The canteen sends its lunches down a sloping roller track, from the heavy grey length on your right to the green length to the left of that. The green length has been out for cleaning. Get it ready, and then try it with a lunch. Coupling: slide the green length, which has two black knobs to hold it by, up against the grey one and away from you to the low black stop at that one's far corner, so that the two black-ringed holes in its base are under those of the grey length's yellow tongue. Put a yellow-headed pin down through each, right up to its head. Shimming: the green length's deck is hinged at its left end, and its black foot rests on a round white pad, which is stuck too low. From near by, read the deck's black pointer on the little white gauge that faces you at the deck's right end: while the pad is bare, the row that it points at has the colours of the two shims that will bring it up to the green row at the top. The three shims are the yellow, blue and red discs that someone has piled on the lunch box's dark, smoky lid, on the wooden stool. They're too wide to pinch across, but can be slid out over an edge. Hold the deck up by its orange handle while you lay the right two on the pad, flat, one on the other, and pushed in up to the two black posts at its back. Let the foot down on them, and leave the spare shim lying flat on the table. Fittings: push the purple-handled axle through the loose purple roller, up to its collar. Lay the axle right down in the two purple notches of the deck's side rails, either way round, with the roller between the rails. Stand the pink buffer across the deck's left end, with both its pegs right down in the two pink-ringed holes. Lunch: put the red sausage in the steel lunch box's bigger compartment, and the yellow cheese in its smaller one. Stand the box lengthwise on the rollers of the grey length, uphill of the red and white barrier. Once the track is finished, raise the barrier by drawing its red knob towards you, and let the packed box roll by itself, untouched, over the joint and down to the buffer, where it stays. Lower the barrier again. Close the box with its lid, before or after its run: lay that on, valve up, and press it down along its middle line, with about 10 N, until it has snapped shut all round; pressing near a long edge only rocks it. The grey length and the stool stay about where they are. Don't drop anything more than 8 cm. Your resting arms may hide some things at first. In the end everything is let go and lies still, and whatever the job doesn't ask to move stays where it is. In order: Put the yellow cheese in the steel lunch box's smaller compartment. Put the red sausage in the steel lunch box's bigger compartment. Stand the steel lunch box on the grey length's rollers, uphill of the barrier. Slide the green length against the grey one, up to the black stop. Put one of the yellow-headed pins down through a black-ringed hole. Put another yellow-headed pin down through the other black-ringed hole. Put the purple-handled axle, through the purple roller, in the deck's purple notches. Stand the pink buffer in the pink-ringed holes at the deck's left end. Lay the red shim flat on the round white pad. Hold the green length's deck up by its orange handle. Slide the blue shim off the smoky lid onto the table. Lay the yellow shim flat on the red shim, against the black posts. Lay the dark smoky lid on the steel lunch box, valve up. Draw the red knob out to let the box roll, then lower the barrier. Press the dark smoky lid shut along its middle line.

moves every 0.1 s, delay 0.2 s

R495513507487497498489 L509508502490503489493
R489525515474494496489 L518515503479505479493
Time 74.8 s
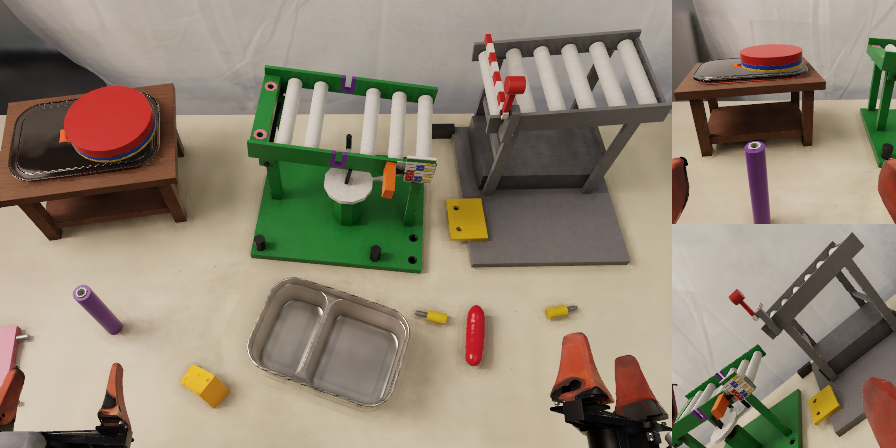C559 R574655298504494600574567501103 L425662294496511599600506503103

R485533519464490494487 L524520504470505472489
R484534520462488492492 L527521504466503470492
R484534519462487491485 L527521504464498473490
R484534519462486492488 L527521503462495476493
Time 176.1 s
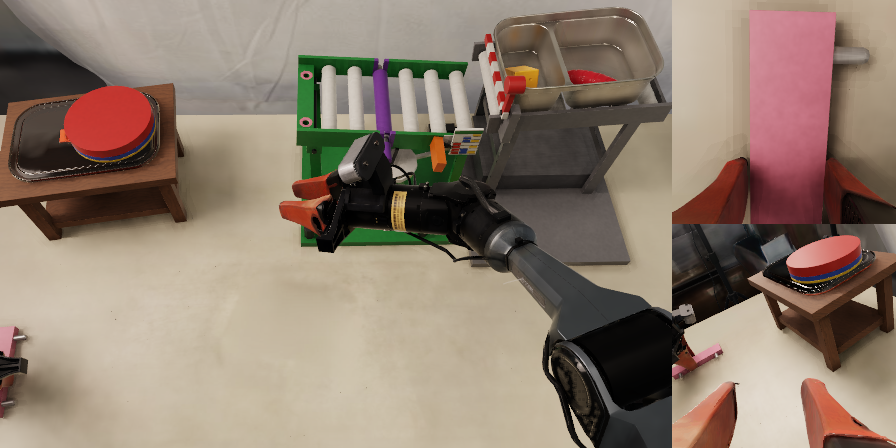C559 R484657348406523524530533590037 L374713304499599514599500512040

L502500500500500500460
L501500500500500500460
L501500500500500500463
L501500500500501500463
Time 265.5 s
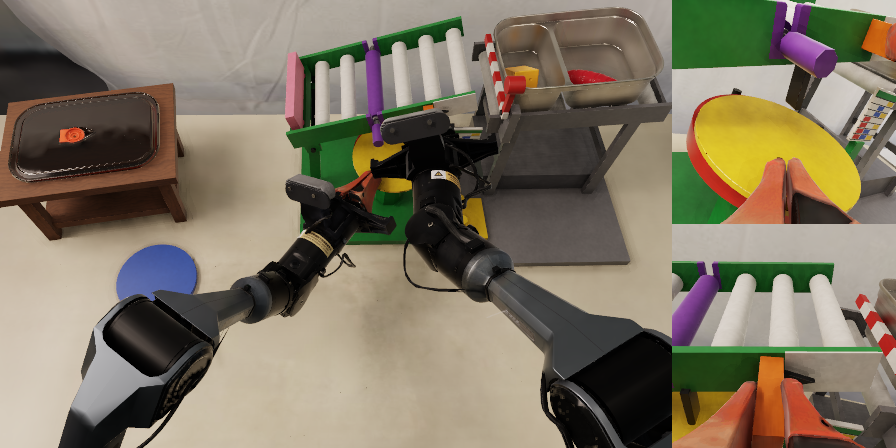C559 R534655380505525597595470503015 L515678373557499582576461448001

L499506500
L499505500
L499504500
L499502500
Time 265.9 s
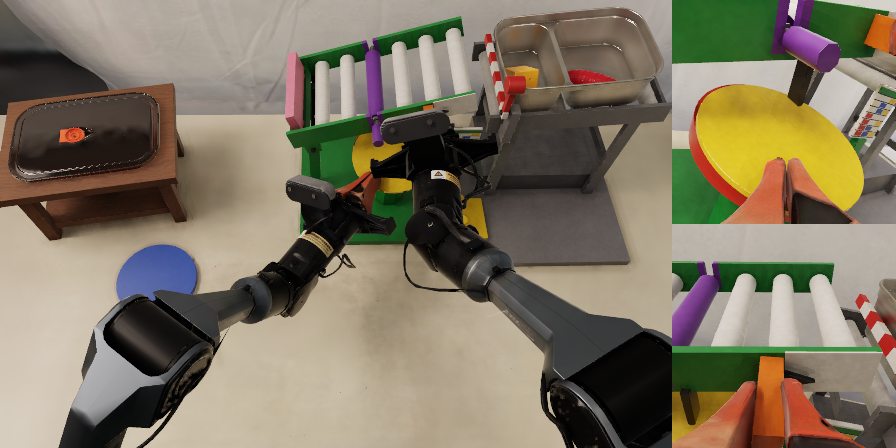C559 R534655380505525597595470503015 L515679373557500582576461448001

hold
hold
L499497500
L499497500
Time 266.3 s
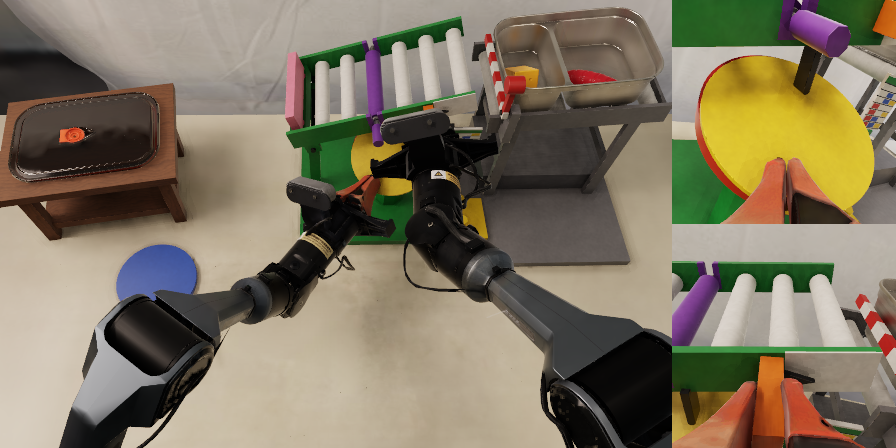C559 R534655380505525597595470503015 L515681373557503582577461449001

L500497500
L500496501
L500494501
L500493501
L501492502
L501490502
L501489502
L501487503
L501486503
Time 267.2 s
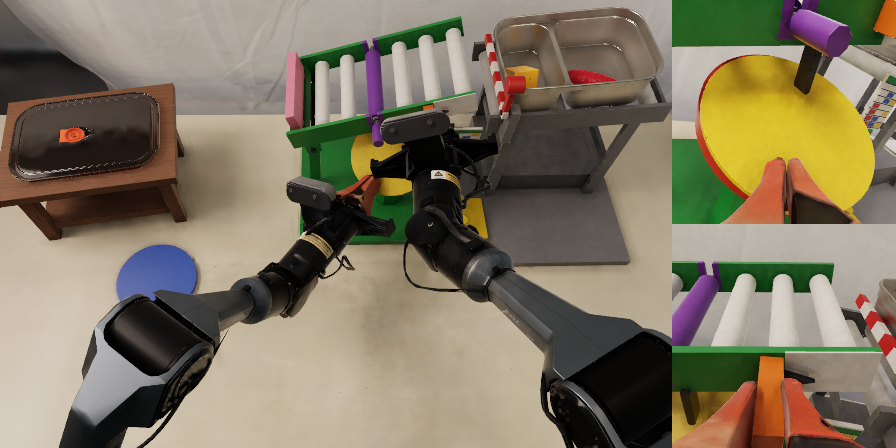C559 R534655380505525597595470503015 L515681373557504582577461449001

L501485503
L501484503
L501483502503500498500
L501481502503500498500
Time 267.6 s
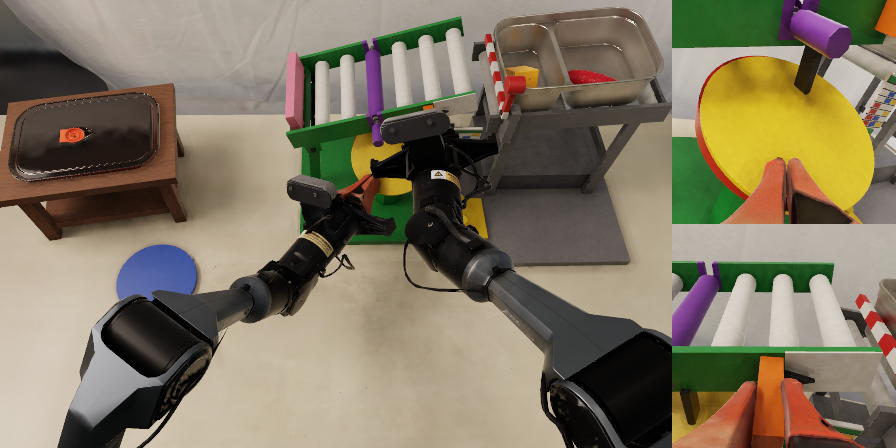C559 R534655380505525597595470503015 L515681373556505582577461450001

L501478502503500498500
L500475501503500498500
L501477501503500498500
L501481501503500498500
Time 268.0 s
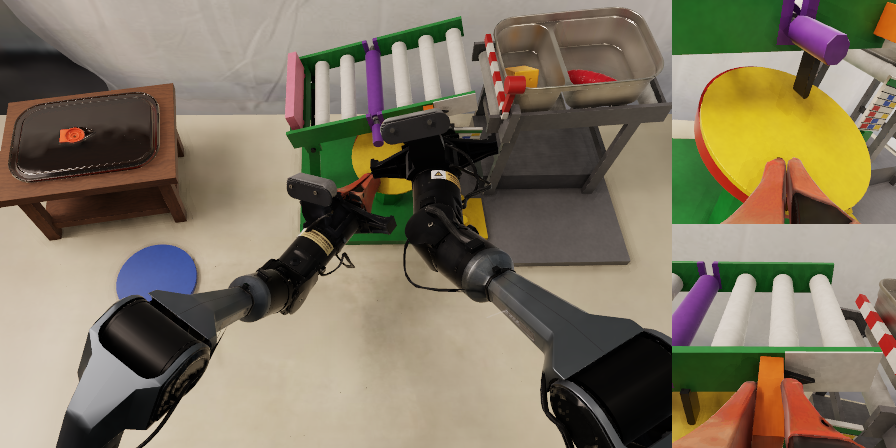C559 R534655380505525597595470503015 L515679374556505582577461450001

L501485501503500498500
L501485501503500498500
L501485501503500498500
L501485500503500498500
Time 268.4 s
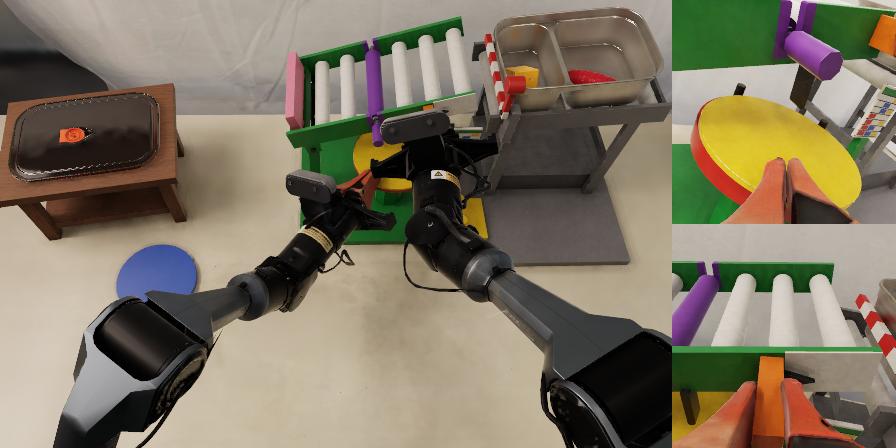C559 R534655380505525597595470503015 L515678374556505583577461450001

L501485500503500498500
L502486500503500498500
L502487500503500498500
L502487500503500498500
L502489500502500498500
L501491500
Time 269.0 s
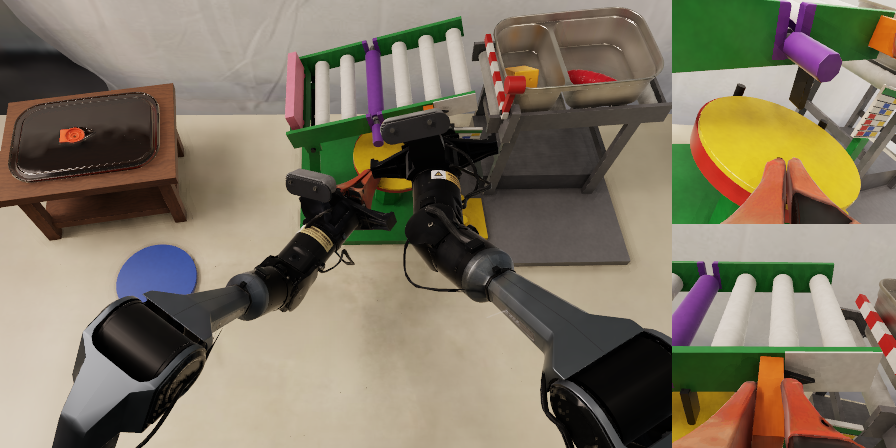C559 R534655380505525597595470503015 L515677374556505582577461450001

L501494500
L501497500
hold
hold
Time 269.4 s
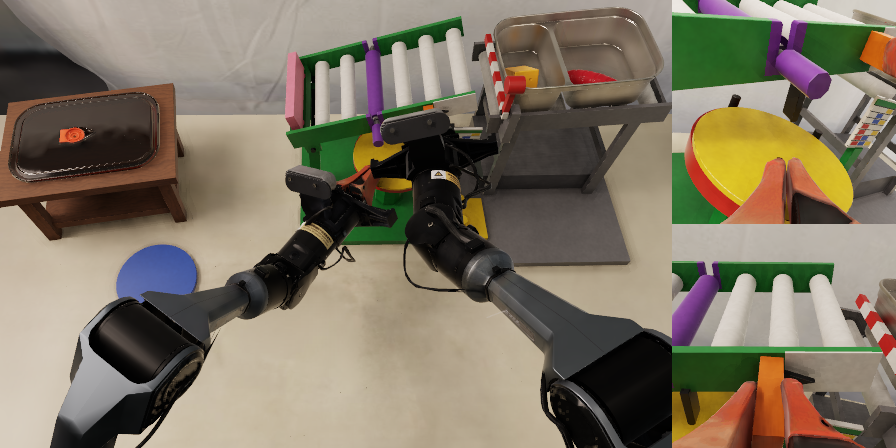C559 R534655380505525597595470503015 L515675374556504583577461449001

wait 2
L502502492501497500500
L504503484500493500500
L506506478500490500500
L506509477499490501500
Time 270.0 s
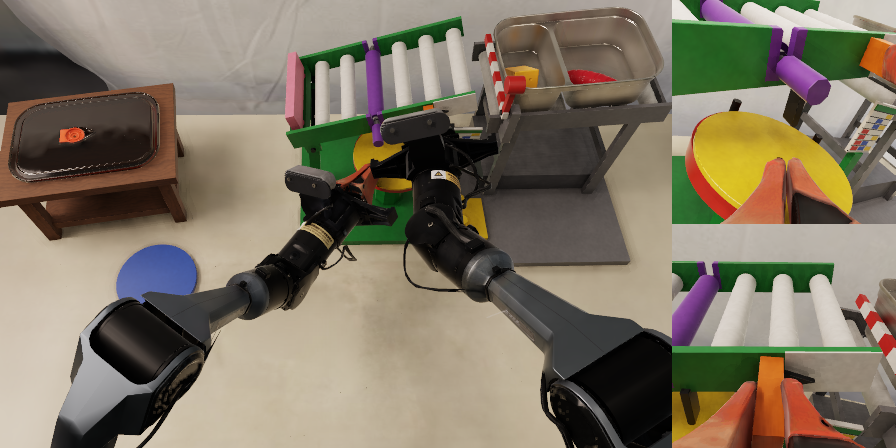C559 R534655380505525597595470503015 L515674373554502584577460451001

L503509483499492501500
L502511489500494502500
L501512495500495502500
L501513497500496502500
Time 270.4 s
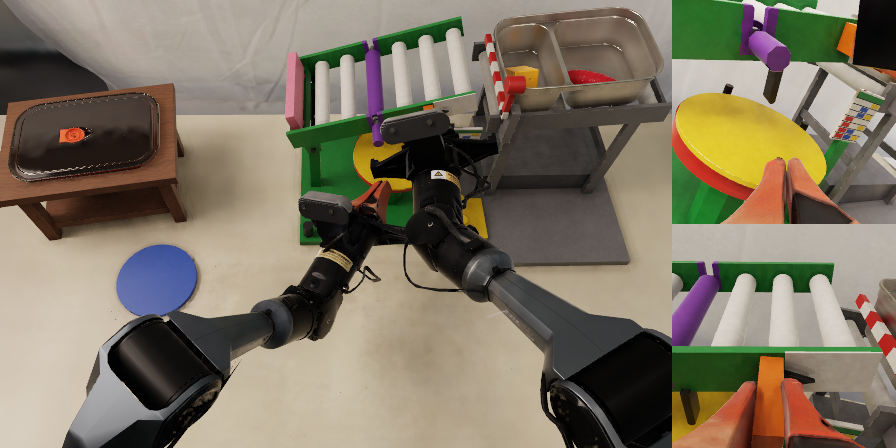C559 R534655380505525597595470503015 L519675366546502589581459458001

L501514498499498502500
L503514499
L504514499499499502500
L505515500
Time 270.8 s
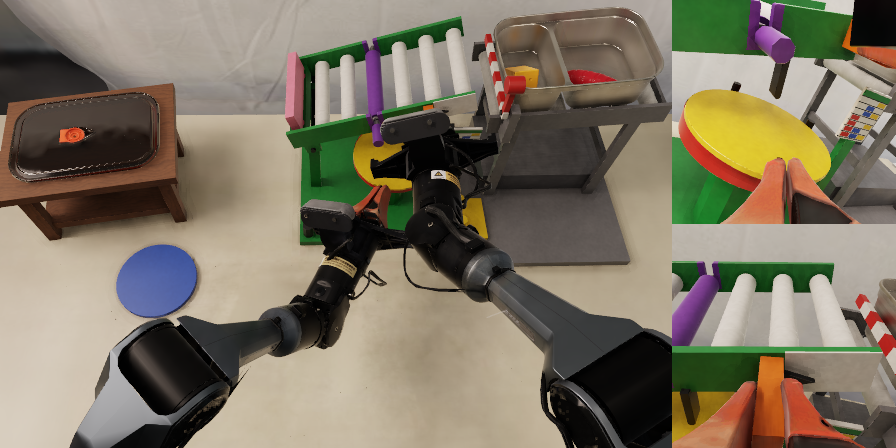C559 R534655380505525597595470503015 L518677366542501591583459462001

L504515500
L502513500
L501510500
L501508499
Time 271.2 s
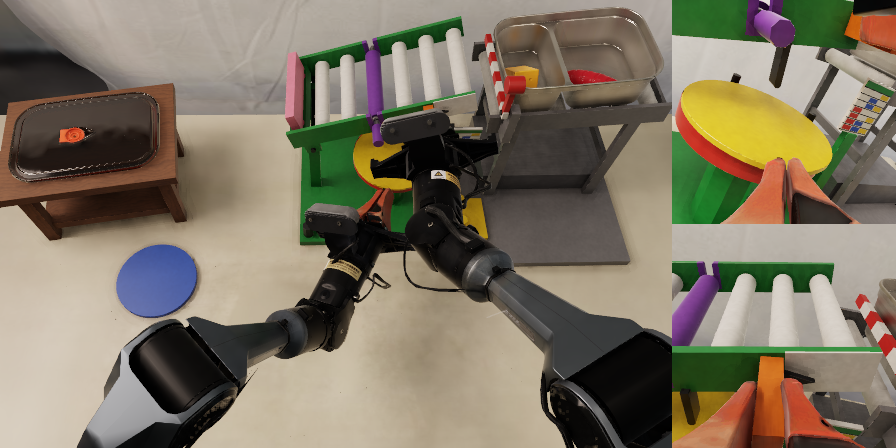C559 R534655380505525597595470503015 L520679366542502591583459463001

L501507499
L501507499
L501508499
L501507499
L501505500
L500502500
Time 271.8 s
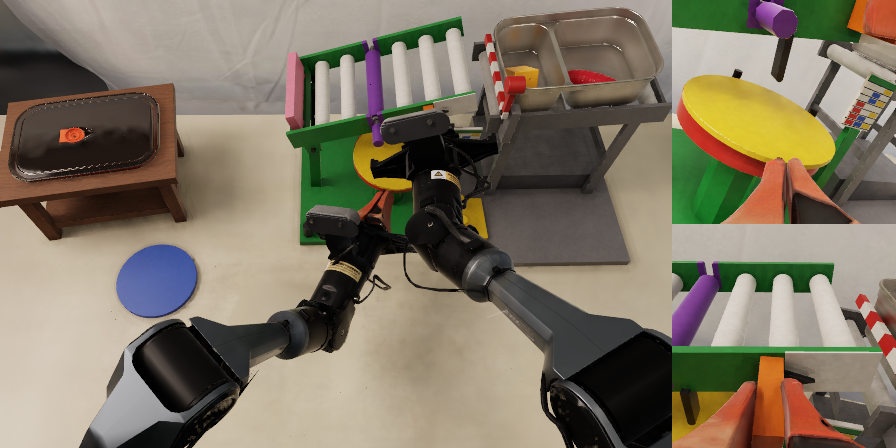C559 R534655380505525597595470503015 L520680366542502591584460463001

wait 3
L500499502
L500499504
L501499505
L501501506
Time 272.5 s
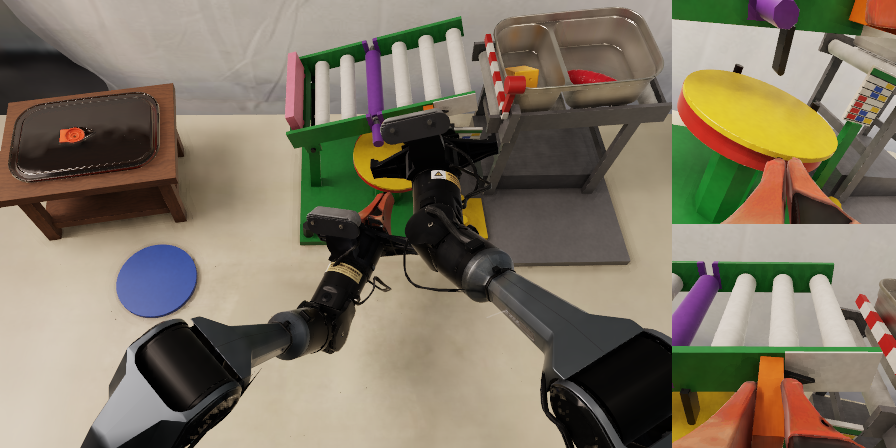C559 R534655380505525597595470503015 L520681366542502591584461463001

L500503507
L499503507
L499503508
L499503507
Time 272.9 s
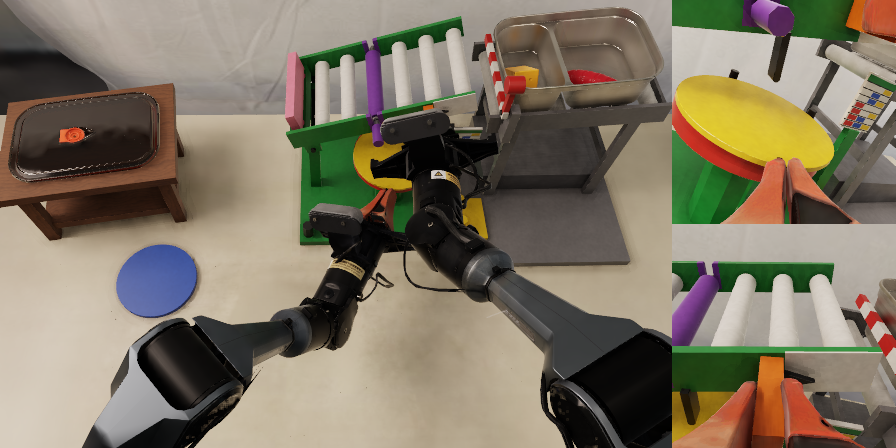C559 R534655380505525597595470503015 L521680367542501591584460462001

L499502507
L500502507
L500502506
L499503504
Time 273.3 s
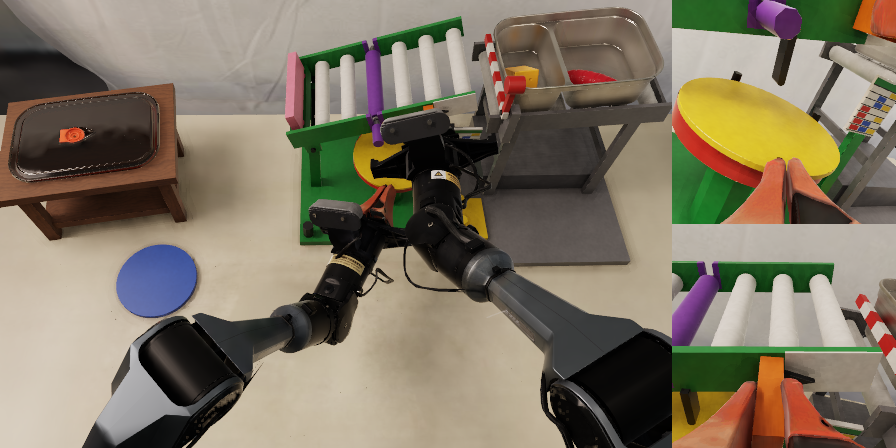C559 R534655380505525597595470503015 L521680369541501591584460463001

L499503503
L499503502
L499504502
L499503502
L499503502
L499502501
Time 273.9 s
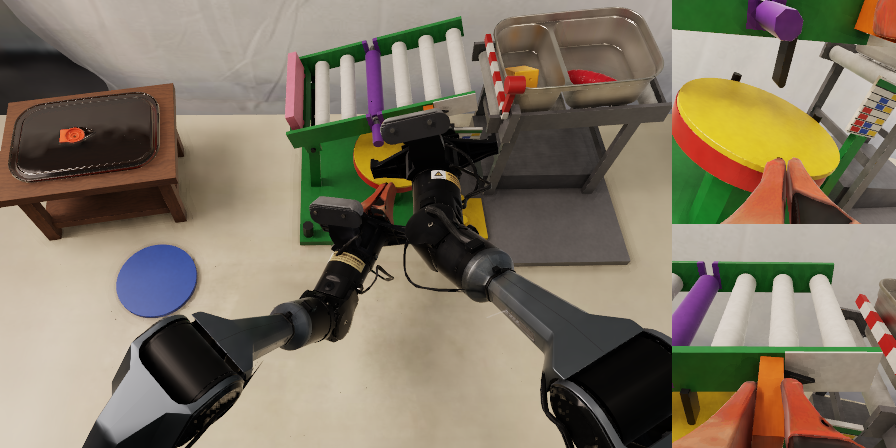C559 R534655380505525597595470503015 L521680369542502591584460463001

hold
hold
hold
L500500502
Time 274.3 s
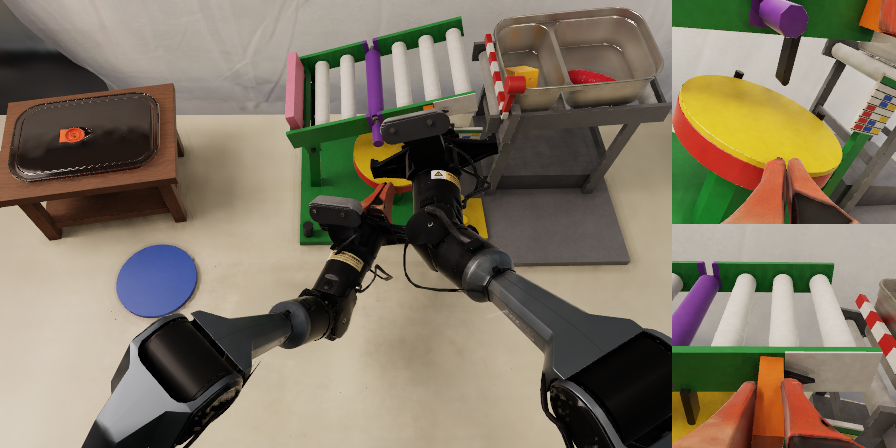C559 R534655380505525597595470503015 L521681370542503591584461462001

L500500503
L500500503
L500500502
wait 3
L490501485
L480501468
L459499468494497496514
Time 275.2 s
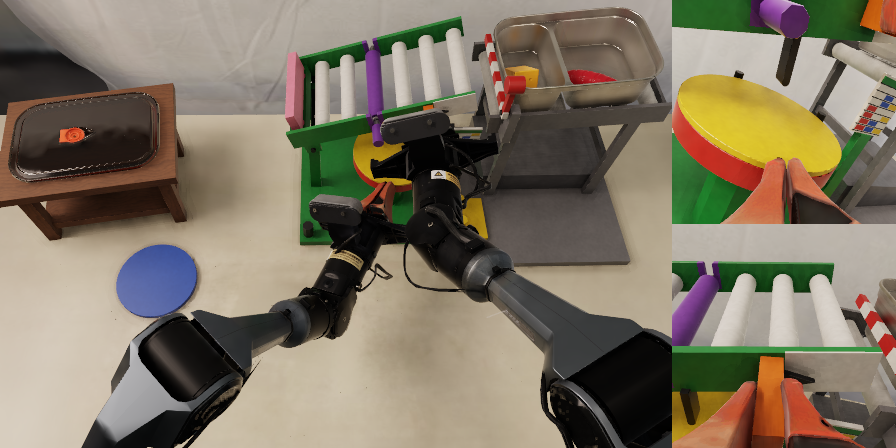C559 R534655380505525597595470503015 L520681370542503591584461462001

L446493476488496491514
L438489487485494487523
L430491497483491486516
L428495499483489485523
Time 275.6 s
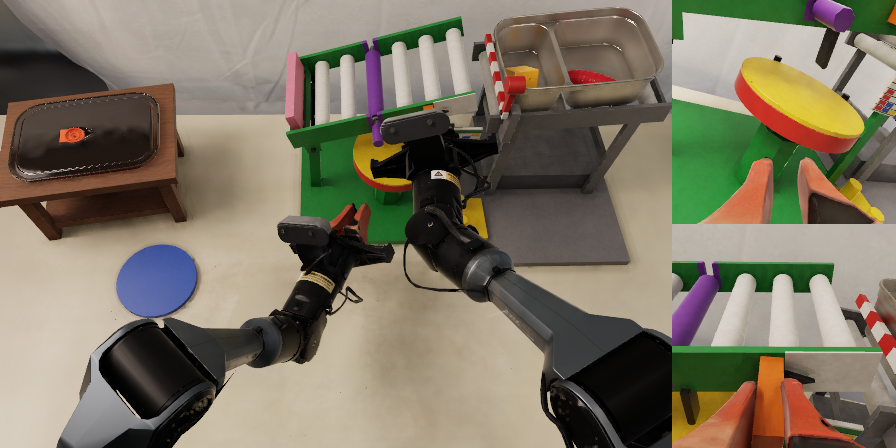C559 R534655380505525597595470503015 L507682361539511591584455469018

L429498499483488484516
L430499498484487483527
L429499498485485482520
L429498498487484482525
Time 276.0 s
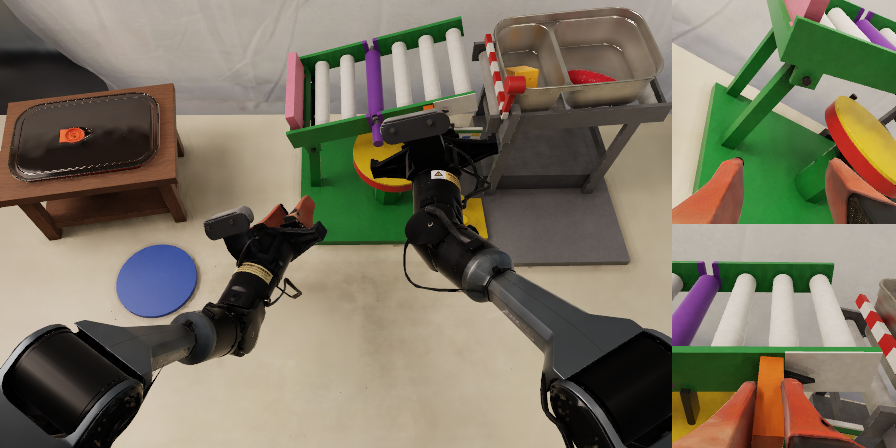C559 R534655380505525597595470503015 L479681362528524593576436494054

L429498497488483482516
L430498497489482481522
L430498497490480481516
L430498497491479481518
